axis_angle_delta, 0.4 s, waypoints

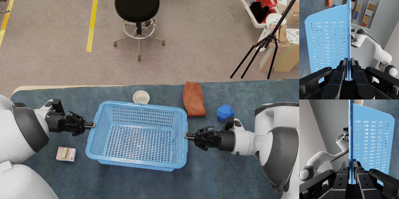R 351 -107 196, 12 99 0, -29 3 -96, 7. L 393 258 196, -11 -99 1, 29 -3 96, 7. Camera 42 30 1137, 44 1 -90, 0 -100 -1

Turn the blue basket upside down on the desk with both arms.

right position: 0.1 0.0 0.0; rotation: 0.11 0.99 0.00 46.9; gripper: 0.0
left position: 0.1 -0.2 0.0; rotation: 0.11 0.99 0.00 47.1; gripper: 0.0
